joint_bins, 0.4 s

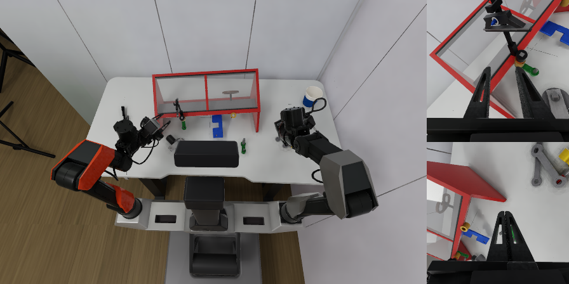R joints 15 81 -43 12 -7 74, 286 -265 141, 68 6 -73, -62 -48 -62, 0. L joints -17 89 -11 -68 -19 31, 307 189 164, 81 -57 -12, -55 -68 -49, 33. Camera -194 -37 892, 48 3 -87, 4 -100 -2

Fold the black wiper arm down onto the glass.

114 112 139 147 133 109 0 115 134 125 126 146 99 81
